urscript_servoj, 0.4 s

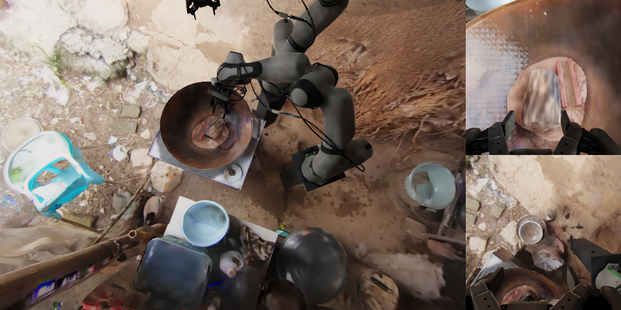R joints -15 -29 -22 -132 -11 104 63, 307 -561 501, 0 0 -100, -99 11 0, 89. L joints -87 49 26 -93 24 118 -120, 391 -204 173, 49 50 -71, 63 -77 -10, 69. Camera 493 289 1413, -7 -19 -98, -93 36 0
servoj([-0.2658, -0.5091, -0.3854, -2.3008, -0.1880, 1.8164, 1.1073]) # right
rq_move(0) # right
servoj([-1.5156, 0.8623, 0.4511, -1.6146, 0.4227, 2.0635, -2.0863]) # left
rq_move(59) # left

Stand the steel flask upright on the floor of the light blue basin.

servoj([-1.5322, 0.8419, 0.4819, -1.7092, 0.4754, 2.1683, -2.2108]) # left
rq_move(0) # left
